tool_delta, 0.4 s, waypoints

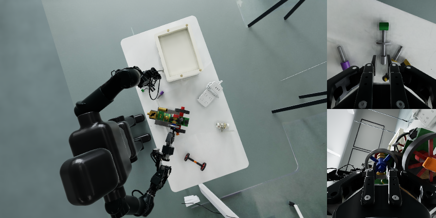R 59 1217 -75, 22 -1 98, 26 96 -5, 24. L -104 1349 225, 1 100 0, -61 1 79, 22. Camera 1414, 0 100 4, 100 0 0

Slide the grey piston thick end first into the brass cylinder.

R500500500500500500496 L502505512499501501499
